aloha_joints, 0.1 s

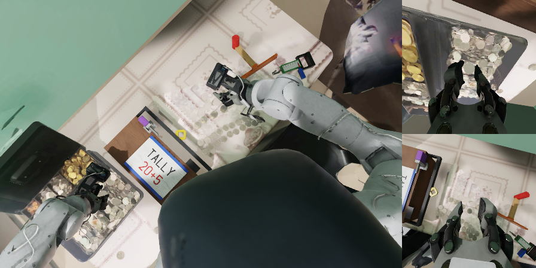R joints -59 -39 49 -114 -39 0 50, 440 -124 191, 50 50 -71, 71 -71 0, 36. L joints 26 -4 15 -115 31 -4 -35, 244 359 72, 15 -15 -98, -71 -71 0, 22. Camera 190 20 1054, 15 -5 -99, -32 -95 0
[0.446, -0.077, 0.256, -2.012, 0.549, -0.075, -0.607, 0.18, -1.036, -0.687, 0.856, -1.982, -0.681, -0.007, 0.871, 0.30]

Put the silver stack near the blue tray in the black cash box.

[0.460, -0.092, 0.268, -1.993, 0.557, -0.067, -0.586, 0.00, -1.036, -0.687, 0.856, -1.982, -0.681, -0.007, 0.871, 0.30]
